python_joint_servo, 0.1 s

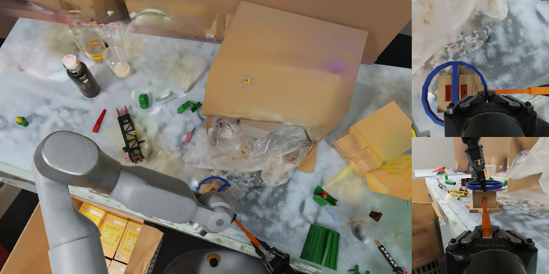R joints -126 64 28 106 7 31 -25, 187 -126 39, 73 63 -25, 65 -76 -2, 16. L joints -27 -71 95 -120 -136 21 -48, 292 -38 84, 15 -19 -97, -77 -64 1, 6. Camera 151 36 1158, 34 -1 -94, -4 -100 0
right.servo_j([-2.199, 1.121, 0.495, 1.856, 0.123, 0.544, -0.432])
right.gripper.move(0.016)
left.servo_j([-0.477, -1.239, 1.656, -2.087, -2.374, 0.366, -0.845])
left.gripper.move(0.006)

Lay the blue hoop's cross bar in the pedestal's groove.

right.gripper.move(0.000)
left.servo_j([-0.471, -1.240, 1.661, -2.082, -2.367, 0.362, -0.843])
left.gripper.move(0.000)
